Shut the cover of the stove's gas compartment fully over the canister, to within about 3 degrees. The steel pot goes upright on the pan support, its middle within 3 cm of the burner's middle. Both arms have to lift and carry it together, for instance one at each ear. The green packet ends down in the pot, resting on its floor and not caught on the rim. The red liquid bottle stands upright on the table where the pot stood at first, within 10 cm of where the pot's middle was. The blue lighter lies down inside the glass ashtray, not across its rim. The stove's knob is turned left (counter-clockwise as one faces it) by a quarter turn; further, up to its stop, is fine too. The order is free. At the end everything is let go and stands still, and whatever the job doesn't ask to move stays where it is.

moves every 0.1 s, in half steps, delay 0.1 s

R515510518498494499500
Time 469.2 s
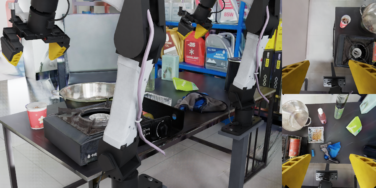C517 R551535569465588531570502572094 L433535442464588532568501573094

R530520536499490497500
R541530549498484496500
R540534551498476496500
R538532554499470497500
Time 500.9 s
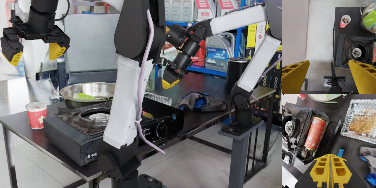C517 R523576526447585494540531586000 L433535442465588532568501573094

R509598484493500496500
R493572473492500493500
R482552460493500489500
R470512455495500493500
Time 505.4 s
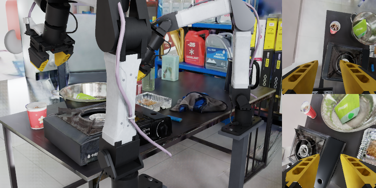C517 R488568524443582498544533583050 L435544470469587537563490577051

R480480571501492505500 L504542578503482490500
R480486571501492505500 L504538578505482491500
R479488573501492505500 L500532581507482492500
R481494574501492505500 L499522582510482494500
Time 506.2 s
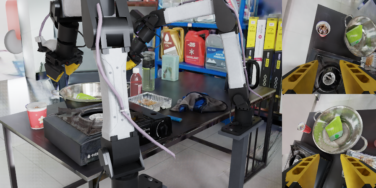C517 R479563552437578503544532584050 L437558496474589538553480583051

R479508573501492505500 L501522588509484496500
R478512575501492507500 L501522588510484494500
R477512577501494507500 L501520588510484494500
R477512577502494508500 L502522589510484494500
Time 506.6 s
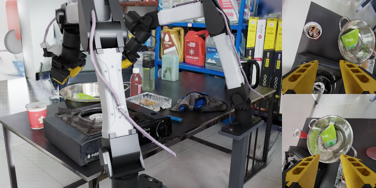C517 R474564565435576505544531584050 L438563510475588539547476585051

R477514577502494508500 L501524591510484494500
R477514577501494510500 L500534585509486496500
R477516577501494510500 L498544580509488496500
R477526565501494507500 L495554557505490499500
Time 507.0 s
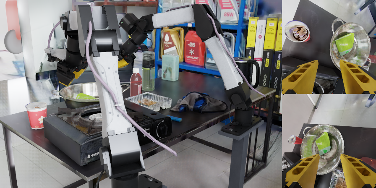C517 R469566579432573508544531584050 L438569523476588542542471586051

R479530550499492506500 L494554538504492500500
R482532536500492504500 L493548524502494501500
R490522522498492503500 L499542511
R493522512498494503500 L502540501494496499500
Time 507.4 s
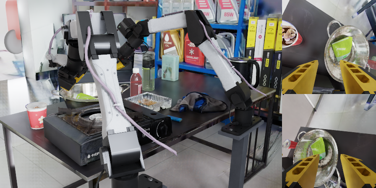C517 R465570587431571509543531585050 L437574530475585545540466585051

R493520508498494503500 L503534499494498499500
R495526504497494501500 L503526499496498500500
R499534502496494500500 L503524499
R497532501496494500500 L503524499493498501500
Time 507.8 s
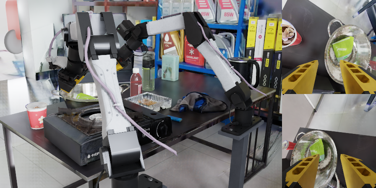C517 R464572588430570509542531585050 L436576530475586545539467586051

R498530499496494500500 L503522499496498500500
R499534497497494498500 L504514500
R498536496497494498500
R502532497495494497500
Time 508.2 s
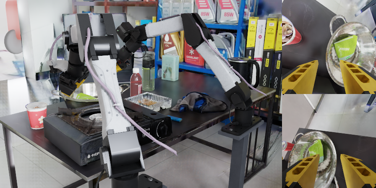C517 R462574589429569510542531585050 L437580530475587542538469587051

R506530497495494497500
R507526495495496497500
R507522495495494497500
R507524495495494497500
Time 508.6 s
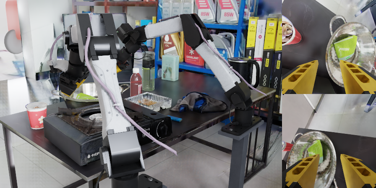C517 R462575590429569510542531585050 L437579530475587543538469587051

R507522495495496497500
R507522492495496497500
R507520492495496497500
R506516497
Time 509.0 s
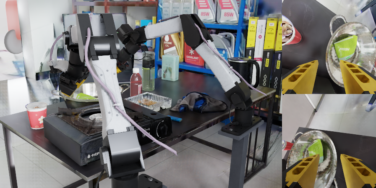C517 R462577589429570508540532586050 L437580530475587542538469587051

R504510500
R505506503
R505504503
R503502502
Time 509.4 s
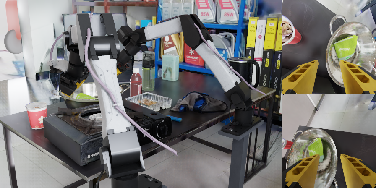C517 R462578588429570506539533586050 L437580530475587542538469587051

hold
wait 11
R497518505500504500500 L492512509501502505500
R492536509500508500500 L485528522504504509500
R487548511500508500500 L486544520500504509500
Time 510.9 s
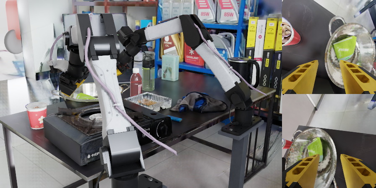C517 R462579588429570506540533586050 L437580531474586544538468587051

R486552508499508497500 L489558512494504506500
R487548506499506497500 L492568507491502504500
R490530506 L495566501488502500500
R489520503 L496564500488502500500
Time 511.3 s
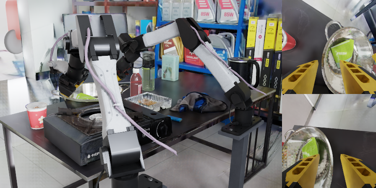C517 R461587590430571508542533585050 L435582535471583548540465585051

R487514502 L495558501491502500500
R486518501 L495556501491502500500
R486520501 L494560499489502499500
R485520498 L494560499489502499500
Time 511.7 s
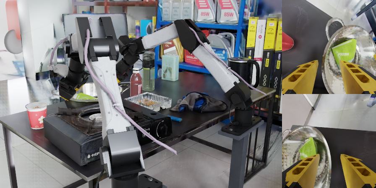C517 R460589591430571508542533584050 L434584535471583548540465585051

R482516499 L494560499491502500500
R483510497 L494556499491502500500
R483504497 L495550497489502499500
R486498497 L496546495491502500500
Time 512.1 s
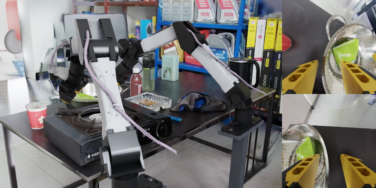C517 R460593591430571508543533584050 L434587536471583548541465585051

R488494498 L496540495491502500500
R488494498 L496538495491502500500
R488494498 L496536495491502500500
R488494498 L496536495491502500500
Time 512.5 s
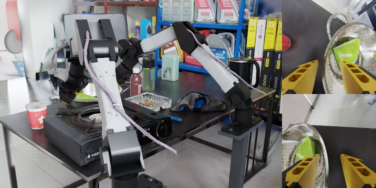C517 R459593591430571508543533584050 L434589536471583548541466585051

R490494497 L496530495493500501500
R491496500 L495518497
R495496501 L495504497
R495494504 L497500498
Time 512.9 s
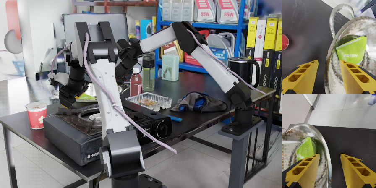C517 R458593590430571508543533584050 L434593536472585545541468585051

R495492504
R495490504
R496490502
R499494502
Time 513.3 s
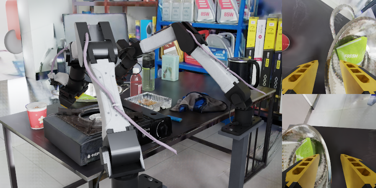C517 R458593591430571509544532584050 L434593536471585545541469586051

hold
hold
hold
R500498500500500500460 L500500500501500498460
R500498500500500500460 L500500500501500498460
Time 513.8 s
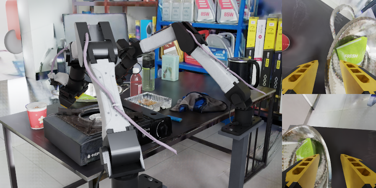C517 R458593591430571509543532584040 L434593535471585545541469586041

R500498500500500500471 L502500501500500500470
R504500505501502498488 L502500501500500500488
R504502505501502498489 L500500500499498497491
R504502505501502498489 L498500499499498497491
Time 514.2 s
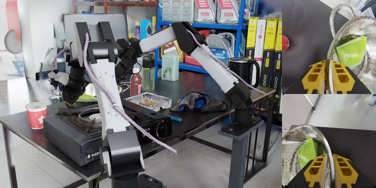C517 R457592590429570508542533584013 L434593536471584545543469585010

R504502505 L500500500501498498491
R502502504
R502502504
hold
R502502504
hold
R502474501 L500472500
R502446501 L500446500
R499420502 L499418502
R494396506508502507490 L493400505506500506491
R489374507511502513490 L486380508509500512491
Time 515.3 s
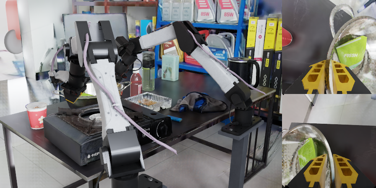C517 R459590588434575504544535583013 L436589534476588541540470587010

R489366507513502514490 L484372507511500513491
R493358505514504512490 L485370505514500512491
R494354503515504513490 L486368504514500512491
R496360491515504513490 L489374491514502512491
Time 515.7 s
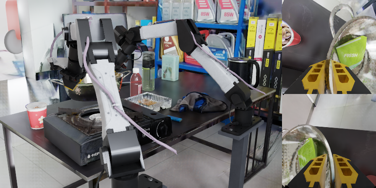C517 R459577587433575502543536583013 L437576532476589540540472587010

R498370478514504512490 L491382479514502512491
R504380461513504510490 L497392461512502511491
R505372443514504512490 L499382444513500514491
R508364429516504516490 L501376429513500517491
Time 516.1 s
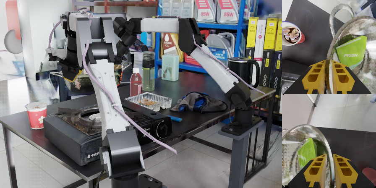C517 R460569583435576502544535583013 L437568529478589539539472587010

R516370419516504516490 L505382418514500515491
R519394414513504514490 L509404411513500514491
R517420413512504511490 L511430412511500513491
R520442412510504510490 L513448413510500510491
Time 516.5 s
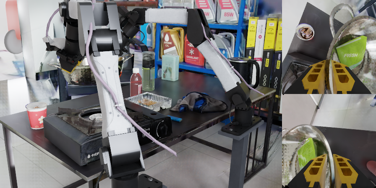C517 R461559572433574504543534584012 L439558518476588541540471587010

R522450413508506509490 L513458413510502510491
R526450414508506509490 L514460414510502510491
R525450415510506510490 L514458414512502511491
R525450415510506510490 L513458416512502511491
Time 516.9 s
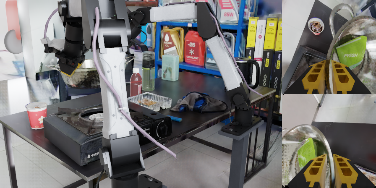C517 R464558556433574503542534584012 L442557502476588540539471587010

R525452415510506510490 L513462416512502511491
R526458418510508510490 L514464418512502511491
R526460418508508509490 L514468418510502510491
R528462419508508509490 L513470420510504510491
